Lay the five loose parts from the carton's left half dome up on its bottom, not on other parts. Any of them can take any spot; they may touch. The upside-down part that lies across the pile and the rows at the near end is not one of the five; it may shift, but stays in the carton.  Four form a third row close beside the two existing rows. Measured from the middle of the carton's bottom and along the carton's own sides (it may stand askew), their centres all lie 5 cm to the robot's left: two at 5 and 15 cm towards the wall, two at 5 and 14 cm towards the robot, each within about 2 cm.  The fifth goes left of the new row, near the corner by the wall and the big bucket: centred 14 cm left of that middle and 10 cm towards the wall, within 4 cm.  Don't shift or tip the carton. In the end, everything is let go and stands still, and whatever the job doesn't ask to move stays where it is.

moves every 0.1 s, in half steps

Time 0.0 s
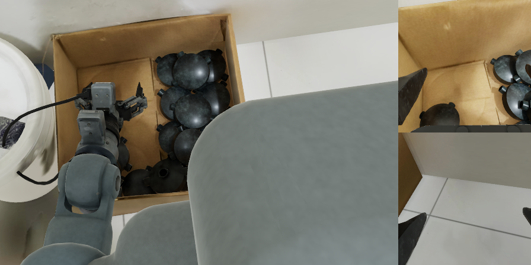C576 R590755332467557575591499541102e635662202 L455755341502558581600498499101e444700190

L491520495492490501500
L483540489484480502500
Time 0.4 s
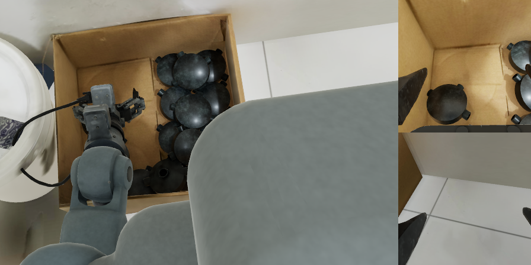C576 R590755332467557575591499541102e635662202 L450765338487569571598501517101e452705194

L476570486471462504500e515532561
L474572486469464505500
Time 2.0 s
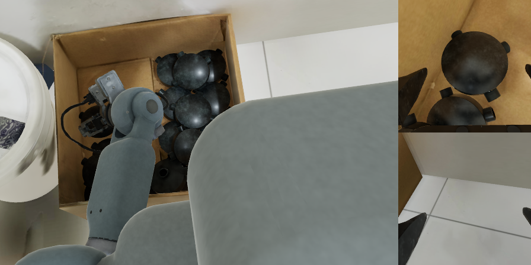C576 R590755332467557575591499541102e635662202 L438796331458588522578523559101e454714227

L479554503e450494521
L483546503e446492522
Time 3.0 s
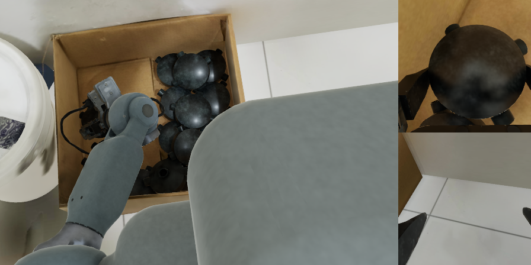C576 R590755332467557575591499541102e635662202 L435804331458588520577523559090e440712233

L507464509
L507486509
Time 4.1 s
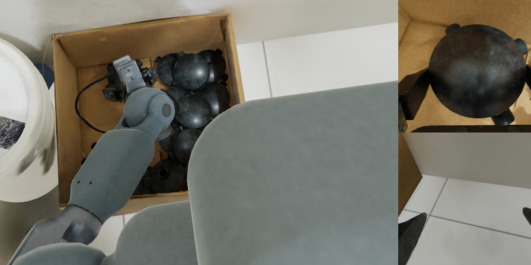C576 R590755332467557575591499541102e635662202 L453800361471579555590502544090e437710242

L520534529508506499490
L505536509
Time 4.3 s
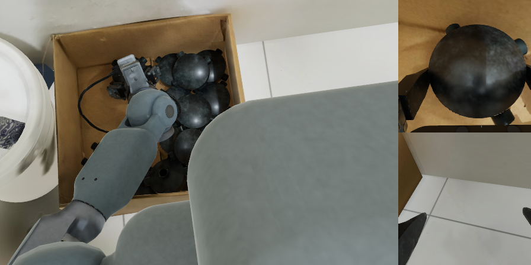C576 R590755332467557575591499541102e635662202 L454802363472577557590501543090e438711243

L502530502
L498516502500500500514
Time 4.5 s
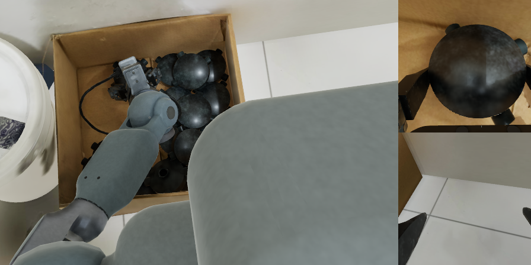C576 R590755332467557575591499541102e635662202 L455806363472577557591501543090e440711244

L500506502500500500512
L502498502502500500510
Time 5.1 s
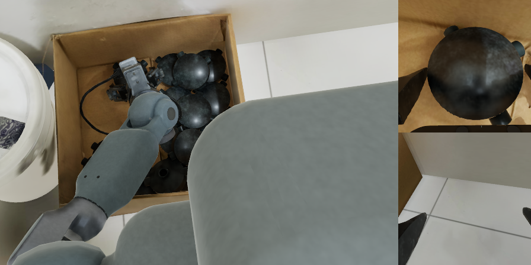C576 R590755332467557575591499541102e635662202 L455806363472577557591501542100e439711245

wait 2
L504474484498502500500
L509446469498506502500
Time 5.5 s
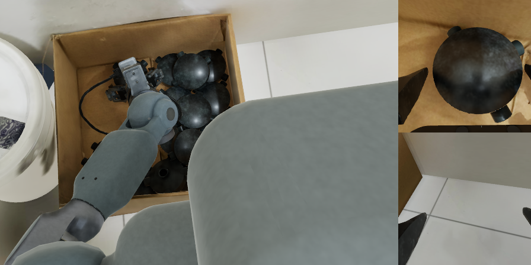C576 R590755332467557575591499541102e635662202 L455803361472577557591503542100e436710243

L506450448490524502500
L498468431479542505500
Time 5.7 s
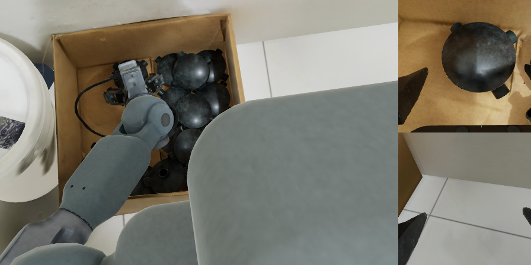C576 R590755332467557575591499541102e635662202 L455799355477580555595506531100e429707239

L483476427476548509500
L491478428477548507500
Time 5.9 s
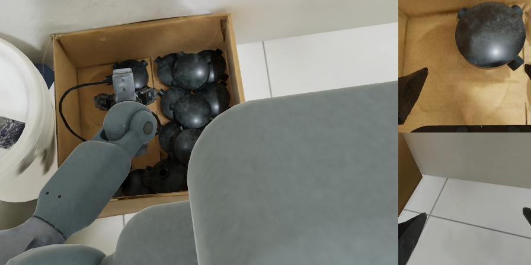C576 R590755332467557575591499541102e635662202 L452796347484585551599511513100e419702236

L493482428477548507500
L489482427477548507500e405424512
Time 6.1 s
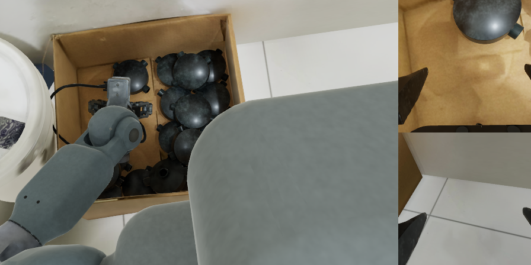C576 R590755332467557575591499541102e635662202 L451795339490589545599514494100e410695235

L487480429477548507500e407414526
L484480433476548509500
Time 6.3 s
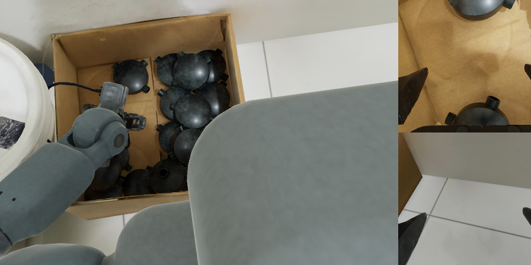C576 R590755332467557575591499541102e635662202 L449793332495592538596515476100e401686239

L489482429476548509500
L487482429476550509500
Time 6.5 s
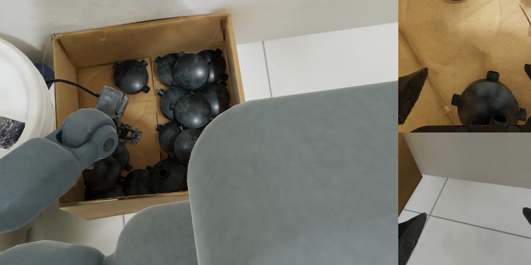C576 R590755332467557575591499541102e635662202 L448792324499595531590515459100e393676245

L481482428476550510500
L479482428476550510500
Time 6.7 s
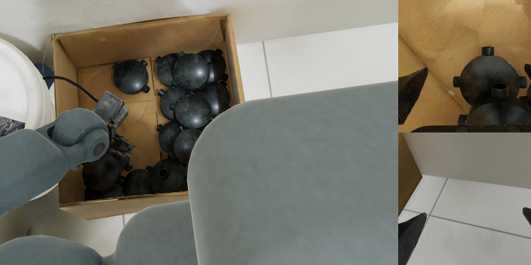C576 R590755332467557575591499541102e635662202 L446790317500597522580513442100e388664254

L477482426474550508500
L473482427474548510500
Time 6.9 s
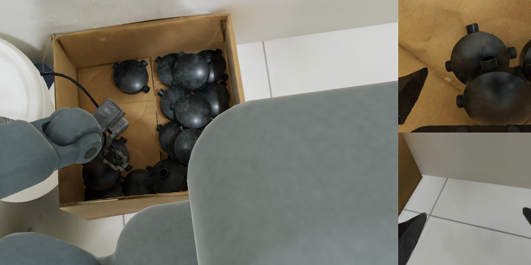C576 R590755332467557575591499541102e635662202 L444788309501599513568509427100e387654262

L472484433478544511500
L479484440480542509500
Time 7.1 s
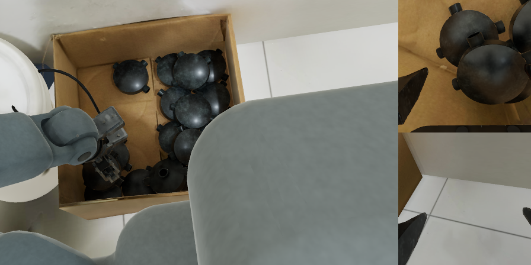C576 R590755332467557575591499541102e635662202 L442787302499600505555505417100e387646269

L483488453485530506500e514450551
L488492470489520504500
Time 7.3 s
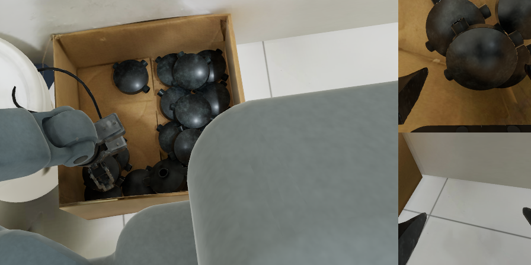C576 R590755332467557575591499541102e635662202 L440785298497600501547502412100e389642274

L493496483493510503500
L499498494
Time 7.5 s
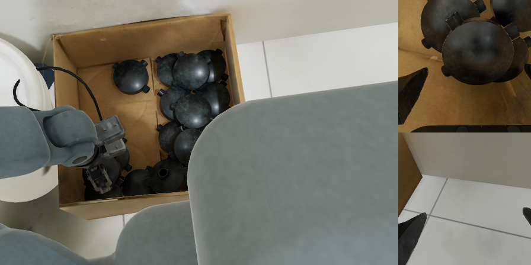C576 R590755332467557575591499541102e635662202 L440785297497600499545501411100e389640275

hold
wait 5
L504522499
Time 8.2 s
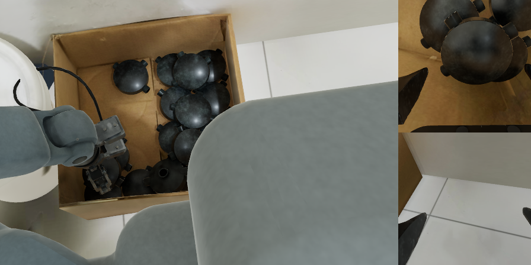C576 R590755332467557575591499541102e635662202 L440786297497600499544501410100e390641276

L509542497
L505544497
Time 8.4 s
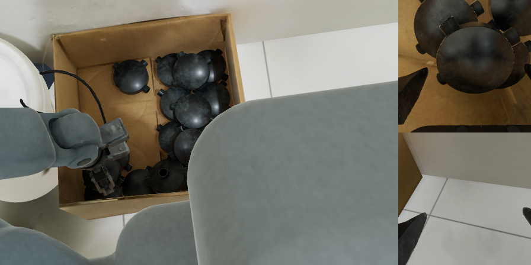C576 R590755332467557575591499541102e635662202 L441790296497600499544500410100e391643278

L498536500e524506538
L496530501e526498542
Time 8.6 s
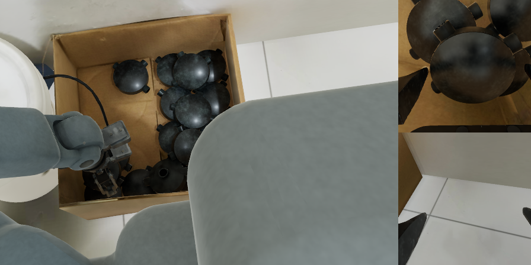C576 R590755332467557575591499541102e635662202 L442793296498600498545500411100e393644280

L490526502
L492514501502498500472
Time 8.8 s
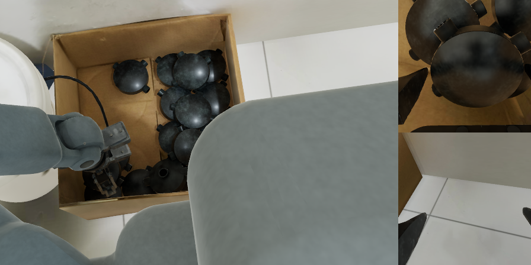C576 R590755332467557575591499541102e635662202 L441795297497600499544501410097e395644284

L498506500500498500472e516488525
L498500498500498500480e521482534
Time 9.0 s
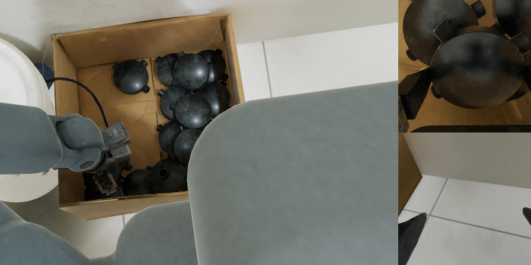C576 R590755332467557575591499541102e635662202 L441796296497600499546500411088e396644285

L496498501500502502484
L500478500500500502484
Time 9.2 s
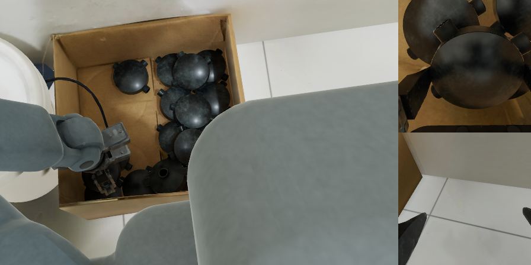C576 R590755332467557575591499541102e635662202 L441795296496600499545500411088e398642287

L514458502500500500484
L514470504e509466518
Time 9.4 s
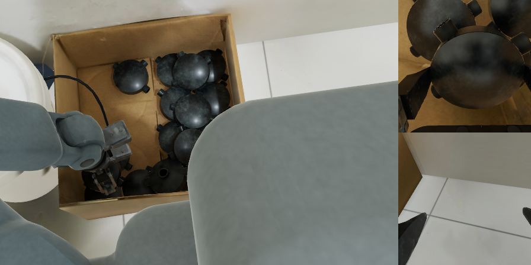C576 R590755332467557575591499541102e635662202 L442792296496600498545500411088e397640287

L507488505e515480523
L496498501
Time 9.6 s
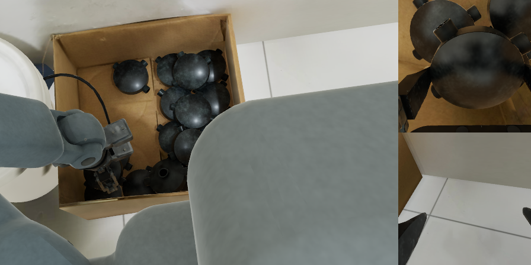C576 R590755332467557575591499541102e635662202 L443790297497600499544500410088e398638289

L496500499
hold
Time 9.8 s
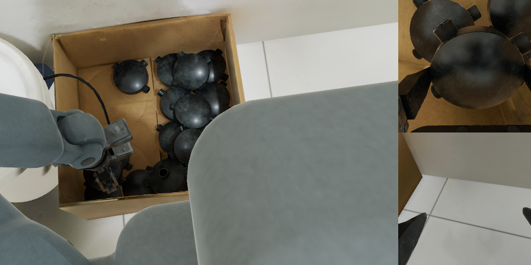C576 R590755332467557575591499541102e635662202 L443791296497600499545500410088e398638289

hold
hold
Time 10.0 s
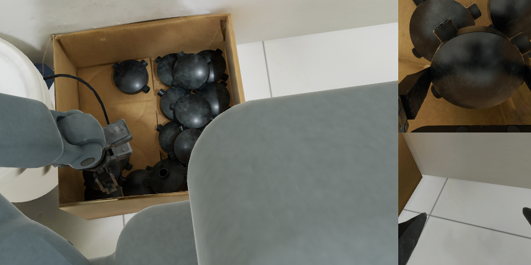C576 R590755332467557575591499541102e635662202 L443791296497600499545500411088e398638289

hold
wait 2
L495502530500502502490
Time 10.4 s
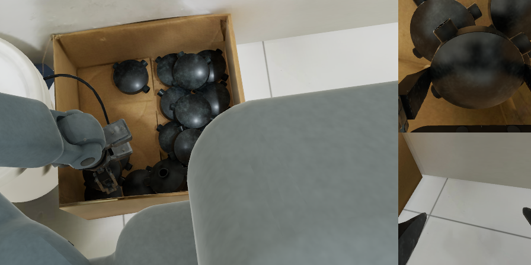C576 R590755332467557575591499541102e635662202 L443791297497600498544500410088e399638290

L493504558499506504490
L487506599501508506490
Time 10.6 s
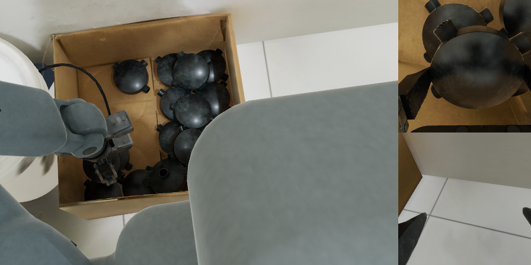C576 R590755332467557575591499541102e635662202 L442791303495600497542500409088e403637294

L482506617501510508490e570482571
L478508630502510510490e581484575
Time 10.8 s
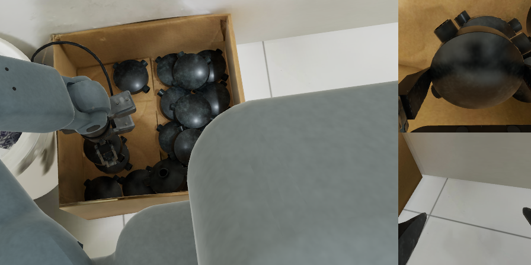C576 R590755332467557575591499541102e635662202 L442792315493600497539500408088e410636301

L470510629500512512490
L465520622500510512490
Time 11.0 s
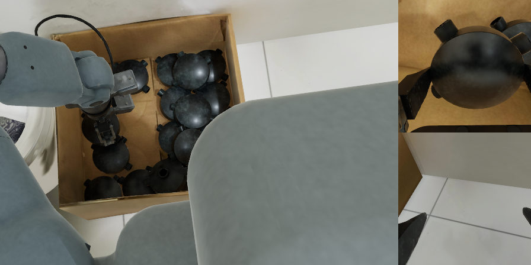C576 R590755332467557575591499541102e635662202 L439793327489599497534501406088e417636307

L463526624500510510490
L460534601499508508490
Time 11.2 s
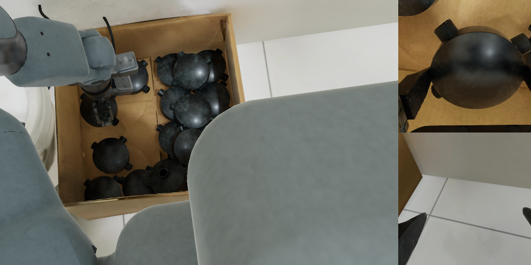C576 R590755332467557575591499541102e635662202 L437796338487599497531501405088e424640310

L456540588501506508490
L468542548501504506490
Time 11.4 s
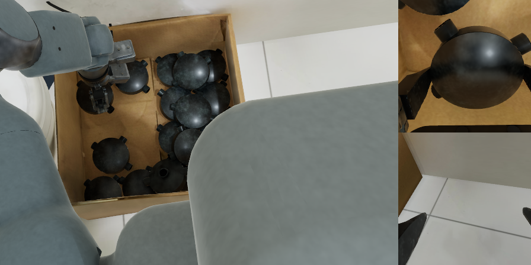C576 R590755332467557575591499541102e635662202 L434800346485599498528502404088e429644312

L483540522
L492534501
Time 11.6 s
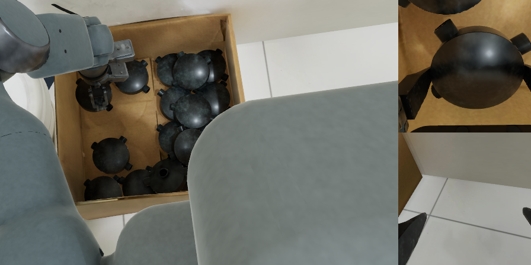C576 R590755332467557575591499541102e635662202 L432803348484599498528503404088e430648312

L496528499
L496516497500500500514
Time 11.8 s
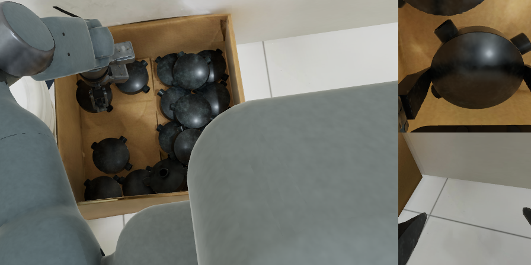C576 R590755332467557575591499541102e635662202 L432806348484599498528503404089e431650312

L498506498500500500513
L498502500500500500511
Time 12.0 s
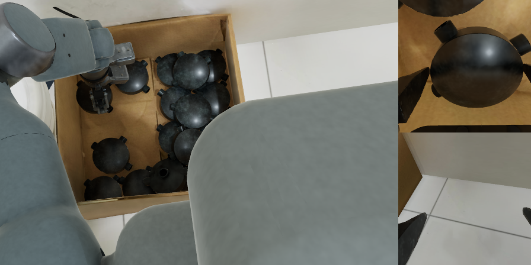C576 R590755332467557575591499541102e635662202 L432806348484599498528503404099e432651312

hold
hold
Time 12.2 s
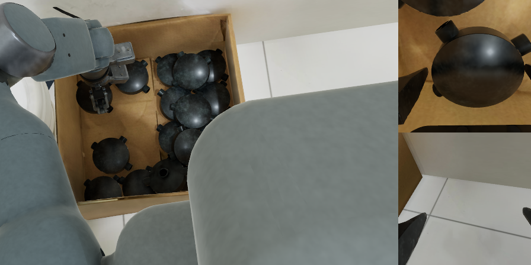C576 R590755332467557575591499541102e635662202 L432806348484599498528503404100e432651312

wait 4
L507472495500494500500
L511444492502490500500
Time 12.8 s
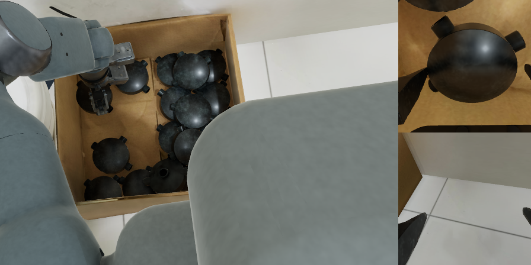C576 R590755332467557575591499541102e635662202 L432803346483599498531503405100e429648311

L523454483509474497500
L534478465511458496500
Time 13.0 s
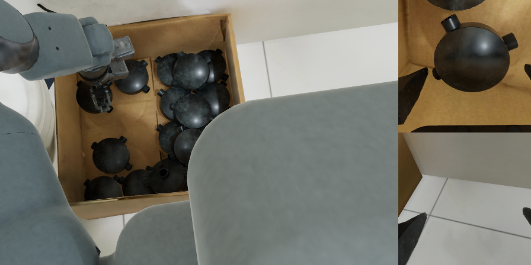C576 R590755332467557575591499541102e635662202 L434799345484599500543507410100e425644310

L537494445509452495500
L540496448511452496500
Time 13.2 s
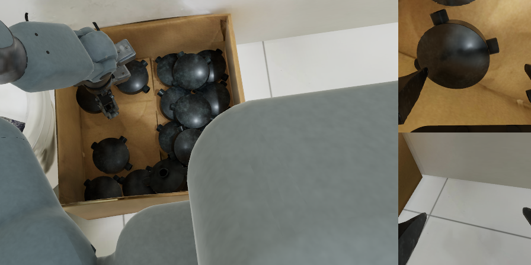C576 R590755332467557575591499541102e635662202 L437798341484599502559511420100e419645307

L537498447511452494500e469500479
L537498445509454493500e478498484
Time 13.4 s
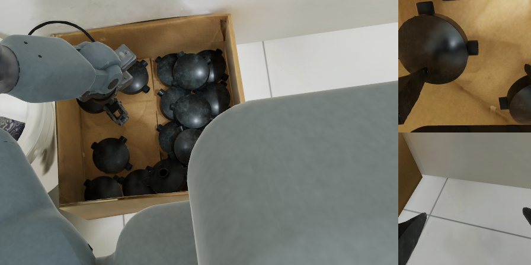C576 R590755332467557575591499541102e635662202 L441798335486599503573512433100e415645304

L522496449510456498500
L522496451511454496500
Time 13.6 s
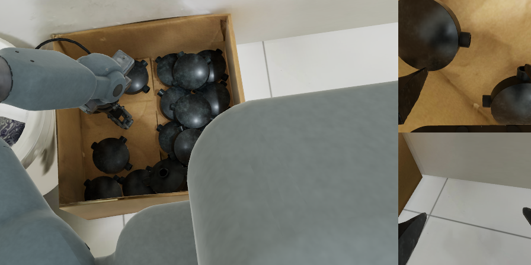C576 R590755332467557575591499541102e635662202 L441798333486599505581515443100e413646302

L523498443509452495500
L522498447511452496500e470514469
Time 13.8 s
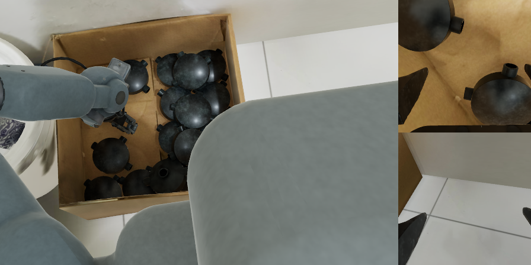C576 R590755332467557575591499541102e635662202 L443798326486599507592516464100e408648297

L516498446511452496500e469516465
L511498443511454496500
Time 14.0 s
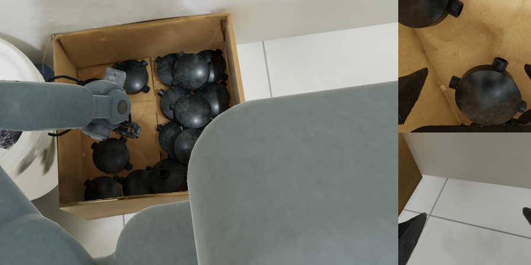C576 R590755332467557575591499541102e635662202 L444797322486598510597516482100e405650293

L509498445511452496500
L509498441509452495500
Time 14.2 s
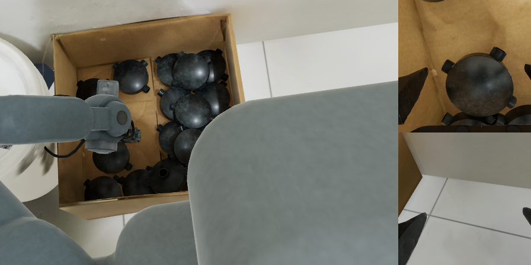C576 R590755332467557575591499541102e635662202 L444797317485598512599515501100e402652289

L508498449509458495500
L507498453509462495500e475526454
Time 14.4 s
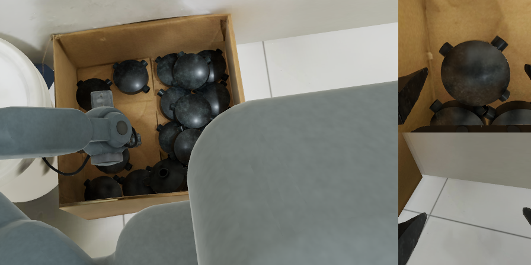C576 R590755332467557575591499541102e635662202 L445797313485598513598513517100e399654285

L507498465505472497500e481522463
L507500471503480496500
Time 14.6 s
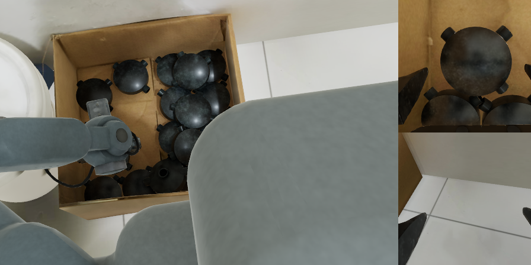C576 R590755332467557575591499541102e635662202 L445797309484598514596512526100e397656281

L506498489502490498500
L502500490
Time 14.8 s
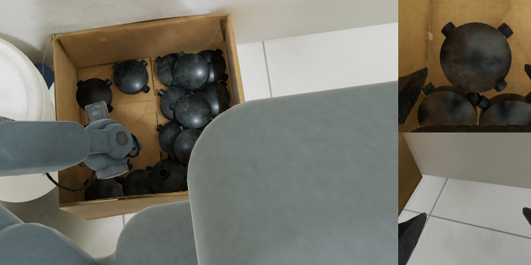C576 R590755332467557575591499541102e635662202 L445797308484598514595511529100e397656280

hold
hold
L498518502
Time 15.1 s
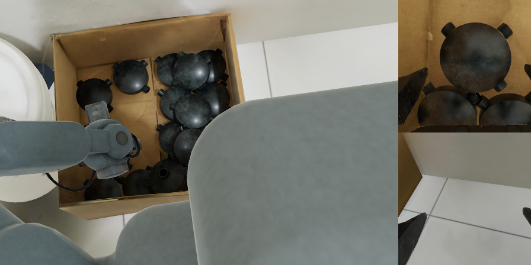C576 R590755332467557575591499541102e635662202 L445797308484598514595511529100e397657280

L493538505
L491542503
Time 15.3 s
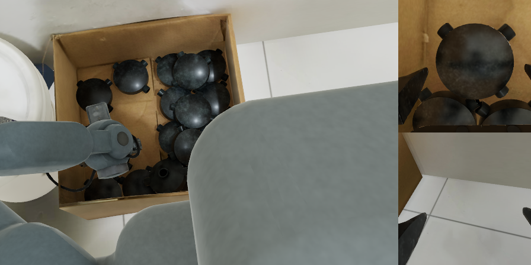C576 R590755332467557575591499541102e635662202 L445801309485598514595511529100e398659281

L492534501
L496528501
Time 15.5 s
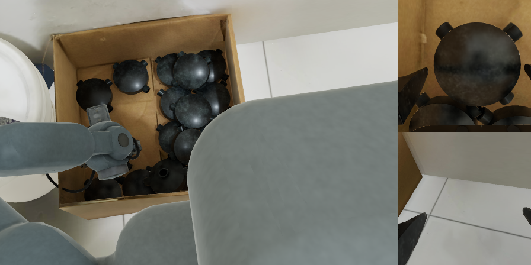C576 R590755332467557575591499541102e635662202 L444804309484598514595511529100e399661281

L497524504
L500514502500500500472
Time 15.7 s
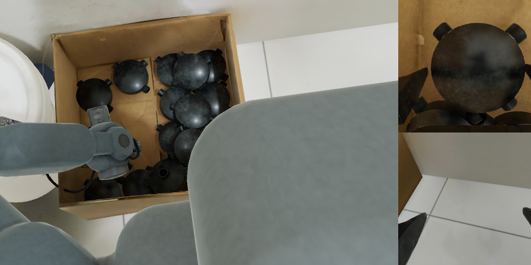C576 R590755332467557575591499541102e635662202 L444806309484598514595511529096e400662282

L500504502500500500472
L500500500500500500480
